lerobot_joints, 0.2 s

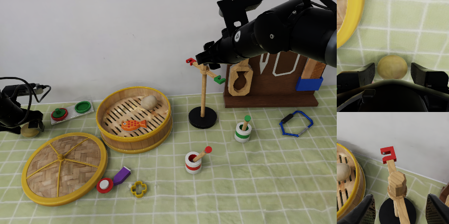R joints 25 108 -95 -7 31 12, 500 -71 239, 70 29 -65, 39 -92 1, 42. L joints 24 137 -110 -10 51 23, 508 474 21, 30 1 -95, -6 100 -1, 64. Camera 18 20 539, 71 4 -70, -1 -100 -7
{"right_j1.pos": 25.4, "right_j2.pos": 107.6, "right_j3.pos": -95.0, "right_j4.pos": -7.2, "right_j5.pos": 31.3, "right_j6.pos": 11.7, "right_grip.pos": 42, "left_j1.pos": 23.9, "left_j2.pos": 137.1, "left_j3.pos": -110.0, "left_j4.pos": -9.8, "left_j5.pos": 51.4, "left_j6.pos": 22.7, "left_grip.pos": 65}

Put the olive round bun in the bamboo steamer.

{"right_j1.pos": 25.4, "right_j2.pos": 107.6, "right_j3.pos": -95.0, "right_j4.pos": -7.2, "right_j5.pos": 31.3, "right_j6.pos": 11.7, "right_grip.pos": 42, "left_j1.pos": 23.9, "left_j2.pos": 137.1, "left_j3.pos": -110.0, "left_j4.pos": -9.8, "left_j5.pos": 51.4, "left_j6.pos": 22.7, "left_grip.pos": 59}
